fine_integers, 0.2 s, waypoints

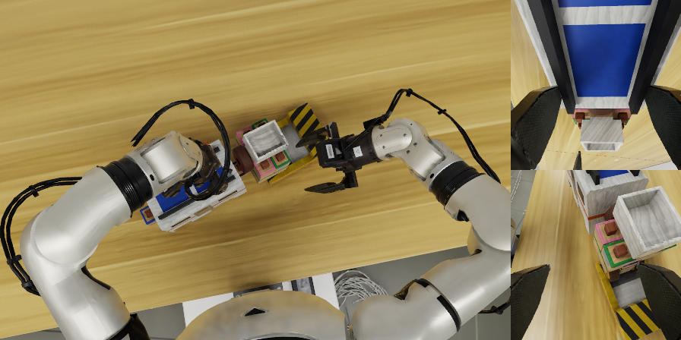R 258 -124 177, 2 76 -64, 100 0 3, 73. L 284 35 169, 7 -22 -97, 95 32 0, 64. Camera 126 -11 894, 19 -4 -98, -18 -98 0
25798,-12398,17712,-17020,-17222,-8233,7263,28405,3465,16912,17166,23940,-2086,6388

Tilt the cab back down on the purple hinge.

23538,-13912,17348,-17055,-15271,-9838,7360,27711,6108,16605,17328,24127,-1697,2288
